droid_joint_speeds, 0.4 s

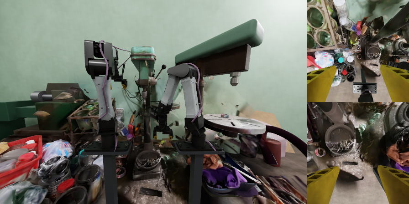R joints 43 101 32 -12 12 47, 207 -71 314, 25 -4 -97, -9 -100 2, 85. L joints 13 78 98 -83 5 11, 276 272 680, 46 2 -89, 3 -100 -1, 94. Camera -416 2 655, 99 0 -12, 0 -100 0

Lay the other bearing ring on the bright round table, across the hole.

[0.21, 0.44, 0.23, 0.22, -0.03, -0.09, 0.04, 0.00, 0.00, 0.00, 0.00, 0.00, 0.00, 0.00]
